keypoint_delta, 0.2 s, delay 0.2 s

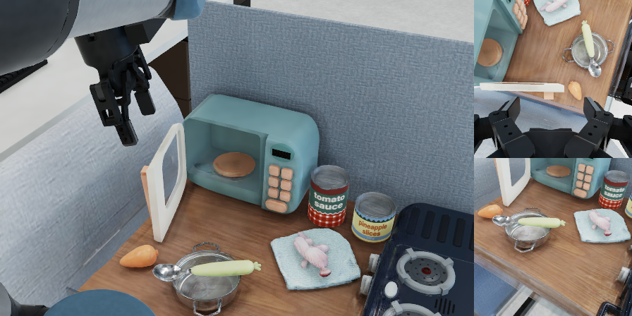R -141 433 731, 25 97 -4, -17 0 -99, 80. Camera 647, 0 56 83, 100 0 0

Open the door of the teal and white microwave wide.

R506482493502501505500500495
